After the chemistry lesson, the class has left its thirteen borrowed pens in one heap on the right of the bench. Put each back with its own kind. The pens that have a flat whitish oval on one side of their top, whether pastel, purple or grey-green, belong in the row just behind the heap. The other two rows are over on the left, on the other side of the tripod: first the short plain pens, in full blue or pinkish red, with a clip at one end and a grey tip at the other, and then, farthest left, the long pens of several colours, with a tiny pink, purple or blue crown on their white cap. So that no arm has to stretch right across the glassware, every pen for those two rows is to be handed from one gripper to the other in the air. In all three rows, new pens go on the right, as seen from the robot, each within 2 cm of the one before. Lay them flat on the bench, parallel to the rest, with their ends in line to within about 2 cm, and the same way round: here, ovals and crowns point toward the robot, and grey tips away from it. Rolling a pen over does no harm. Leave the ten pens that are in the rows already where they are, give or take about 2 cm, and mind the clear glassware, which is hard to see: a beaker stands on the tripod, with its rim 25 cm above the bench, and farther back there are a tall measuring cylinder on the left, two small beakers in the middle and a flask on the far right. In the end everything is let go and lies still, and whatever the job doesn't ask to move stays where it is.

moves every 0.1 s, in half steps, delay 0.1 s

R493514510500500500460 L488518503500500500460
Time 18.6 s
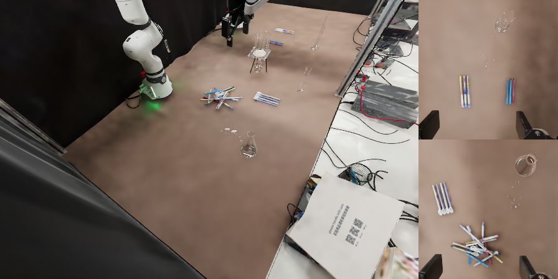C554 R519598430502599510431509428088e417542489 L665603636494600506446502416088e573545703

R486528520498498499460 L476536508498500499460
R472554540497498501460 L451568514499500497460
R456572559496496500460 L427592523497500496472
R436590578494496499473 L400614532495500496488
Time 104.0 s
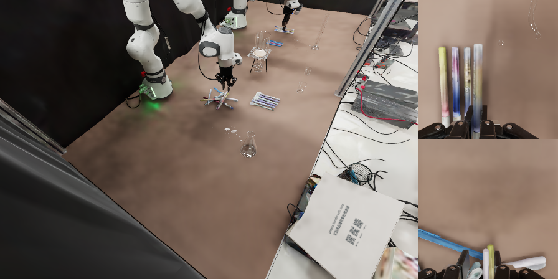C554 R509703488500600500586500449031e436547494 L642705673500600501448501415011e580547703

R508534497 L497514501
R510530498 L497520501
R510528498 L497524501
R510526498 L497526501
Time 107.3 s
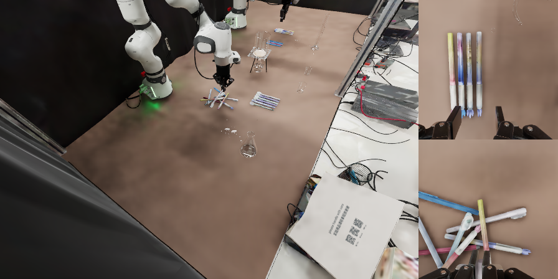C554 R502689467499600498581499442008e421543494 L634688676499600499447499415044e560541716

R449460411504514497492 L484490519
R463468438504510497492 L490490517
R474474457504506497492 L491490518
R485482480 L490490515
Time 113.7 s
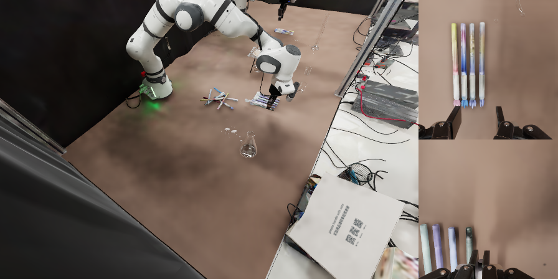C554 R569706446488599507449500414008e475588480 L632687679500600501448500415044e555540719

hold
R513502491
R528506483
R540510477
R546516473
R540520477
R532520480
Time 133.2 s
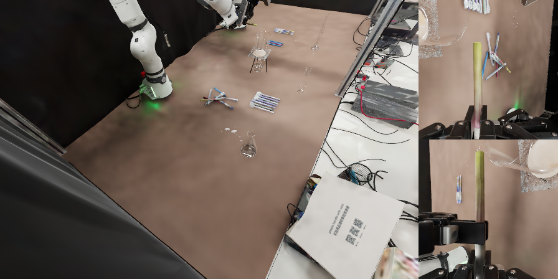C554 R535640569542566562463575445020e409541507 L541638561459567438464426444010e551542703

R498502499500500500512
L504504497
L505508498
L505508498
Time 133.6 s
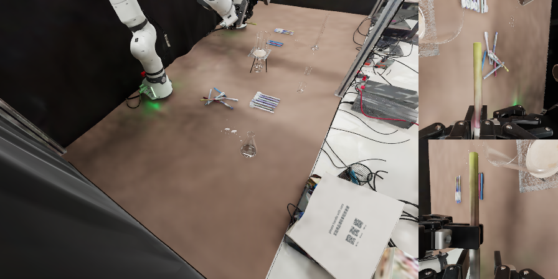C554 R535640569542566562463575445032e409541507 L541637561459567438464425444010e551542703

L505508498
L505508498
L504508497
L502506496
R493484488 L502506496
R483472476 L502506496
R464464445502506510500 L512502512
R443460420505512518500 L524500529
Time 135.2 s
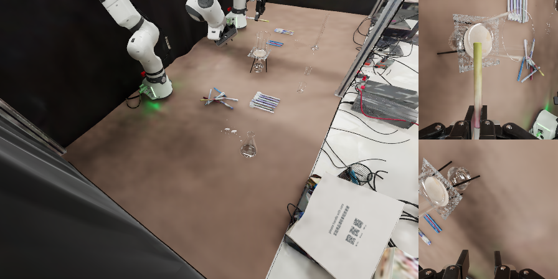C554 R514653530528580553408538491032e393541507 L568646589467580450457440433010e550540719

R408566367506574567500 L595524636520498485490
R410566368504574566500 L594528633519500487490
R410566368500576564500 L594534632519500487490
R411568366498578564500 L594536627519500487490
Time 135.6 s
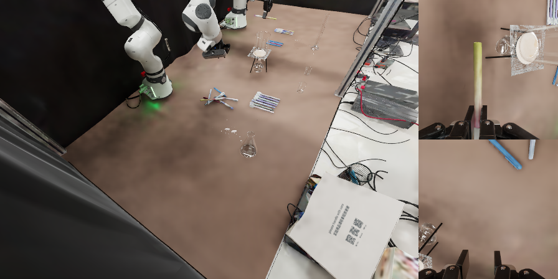C554 R502665509518587547404505529032e394541509 L585652609473588461453453425010e548541725

R413570367495578562500 L592542622520500485490
R414574368495580562500 L592546619519500484490
R418578370493580561500 L589550616518500486490
R420582371493580561500 L589556616518502486490
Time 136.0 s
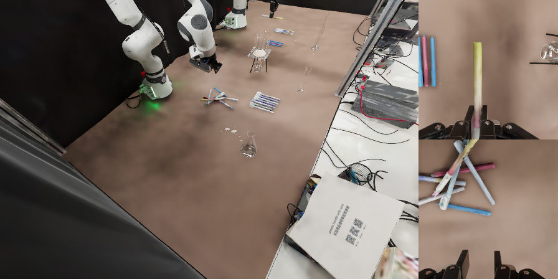C554 R489675489510592538427480566032e398541508 L601661627481594473452467419010e547541726

R424584373490580557500 L591564612518504486490
R428588372487580556500 L593572607519504484490
R445596401487566545500 L598580602519504484490
R460604430488552534500 L599588598519504484490
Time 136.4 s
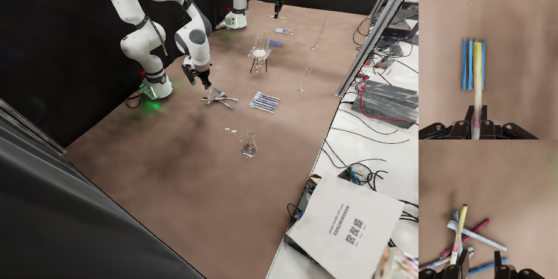C554 R476686471498595531467470590032e407541502 L614670646488598483450480416010e549541723

R481592466494530522500 L602592598519506487490
R494578490496516513500 L602594598519506487490
R501550498498506508500 L596598590519504487490
R504528497497502505500 L592602582517504488490
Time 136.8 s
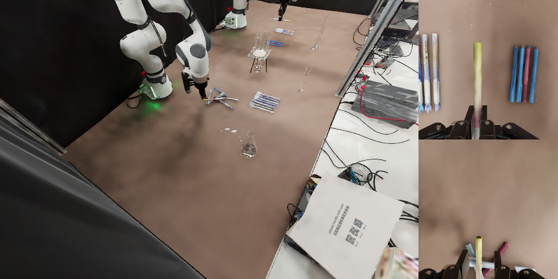C554 R472698468495595530482470594032e416542494 L628683662496600495449493414010e557541716

R507510495 L571606556512504493490
R509504491 L554608535509504495490
R509502491 L539594512504504497490
R508502493 L529578500502506496490
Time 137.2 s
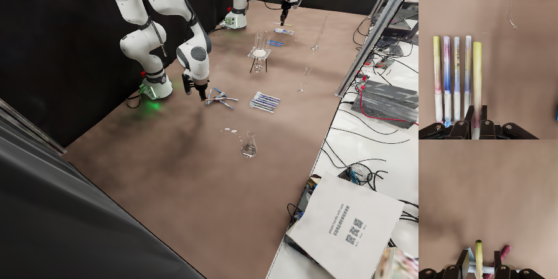C554 R472699468495595530483470594032e418542492 L636698671499600500449500414010e570543708

R505504494 L522548495501506498490
R503504495 L519524493
R502504496 L518506491
R499504497 L516498490497504496490
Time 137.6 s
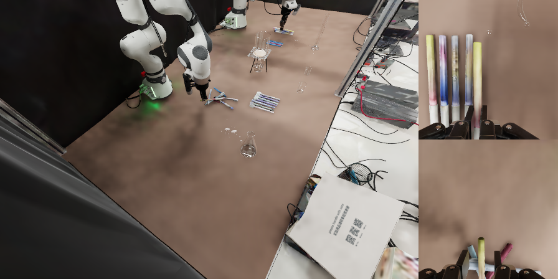C554 R473699467494596528483471594032e418542491 L637705671498600502449501414010e577546703

L513496491497504496490
L512498493
L510498494
L506500496
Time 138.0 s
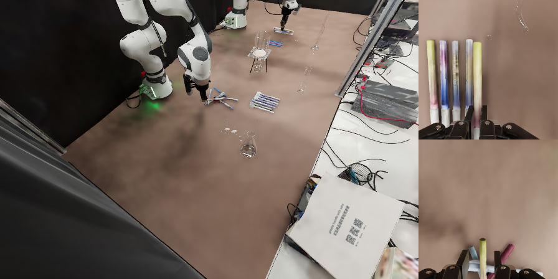C554 R473700467493596529483470594032e419542491 L638704671500600501448501415010e577546703

L504500497
hold
hold
hold
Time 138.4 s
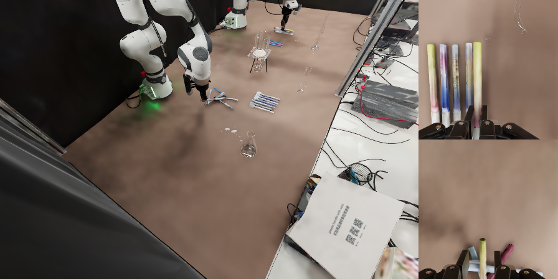C554 R473700467493596529483471594032e419542490 L638704670500600501447501415010e577546703

R501506503
R502512505
R500520509
R498528513
R496530513
R496530513
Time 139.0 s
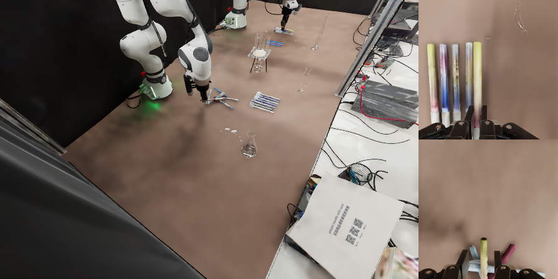C554 R474702467494596528482471594032e421543489 L638704670500600501448501415010e578546703

R494524513 L498510499
R497520512 L494518499
R497514512 L494522499
R497512510 L494524499
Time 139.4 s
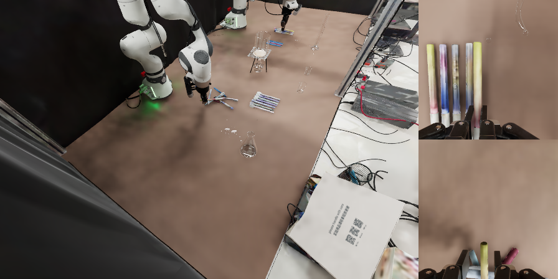C554 R473705468493596528482471594032e423544487 L638706671500600501448501415010e579547702

R497508510 L494520499
R497508510 L495516497
R497506510 L497510496
R497506510 L498506495
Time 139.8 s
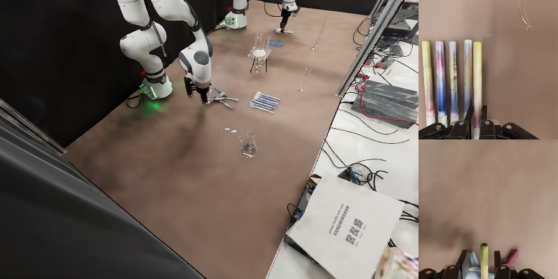C554 R473706468493596528482471594032e424544486 L638709671500600501448501415010e581548700

R497504510 L498504495
R497504510 L498504495
R498504508 L497502496
R498504508 L497500496
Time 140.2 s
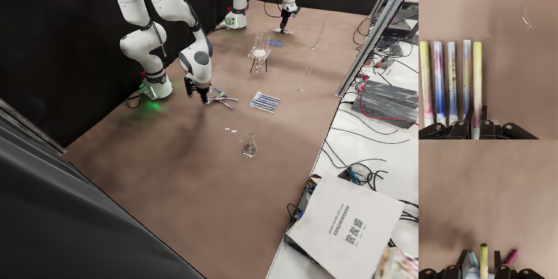C554 R473706468493596528482471594032e424544486 L638709671500600501448501415010e582548700

R497502505500502500468 L497500496500502500514
R496500503500500500468 L497500496500502500508
R497498501500500500468 L499500497500502500508
R498498499500500500484
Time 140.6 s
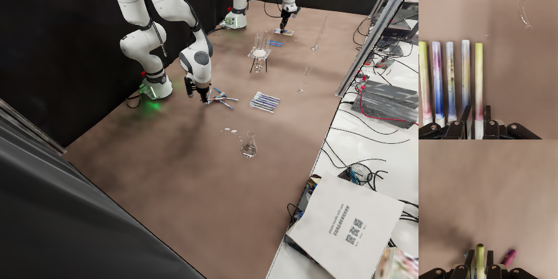C554 R473706469493596529482471594009e424544486 L638709670500600501447501415020e582548700

R499498497500500500491
R499498497500500500491
R499498497500500500491
hold
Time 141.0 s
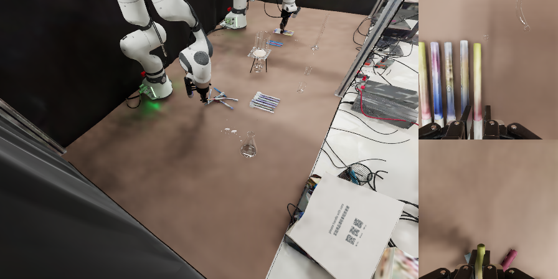C554 R473706469493596529483471594009e424544486 L638709670500600501447501415018e582548700

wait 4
R500484500 L500482500
R500472500 L500464500
R502452501 L496428503
R502432501 L490392506
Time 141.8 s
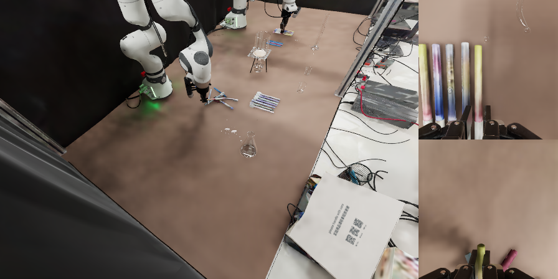C554 R473706469493595529483470594009e423544488 L639708670500600501447501415018e579547701

R524412509495496497491 L469370518
R545398517489492495491 L448358530
R582406533480484491491 L435384538498496499525
R610420548474480490491 L426414542498494499525
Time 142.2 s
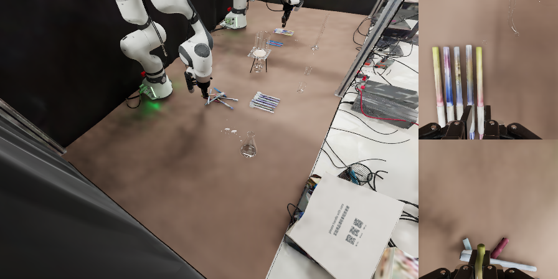C554 R478695471495596526478474594009e417542495 L637693670499600501445500416019e569543709

R624436557469476492491 L438450537498496499525
R630450558468476493491 L455472529501496498512
R621460544470478492491 L470486521
R612468536474480494491 L480490515
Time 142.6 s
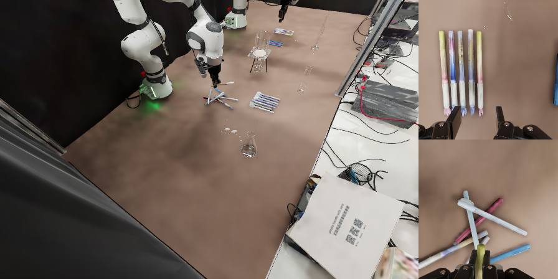C554 R496686480498599510464490593009e414541502 L632688673500600500446500416044e559541716

R587480522480486495491 L483490512
R571490514486490498491 L484488510
R548500507494496499491 L484488510
R532506502 L488488507
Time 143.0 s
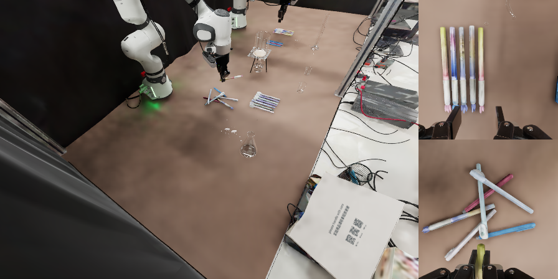C554 R506682484500600501457499590009e415541503 L631688674500600501447501415044e557541717

R523508498 L489488504
R520508496 L494492499
R518506495 L497498496
R518504495 L500502496
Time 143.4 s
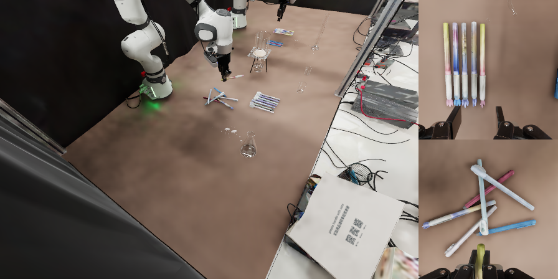C554 R507683484500600501457499590009e417542502 L629686676500600500447501415044e555540719

R517504497 L500504496
R512504499 L502506496
R505504498 L504504497
L503504499
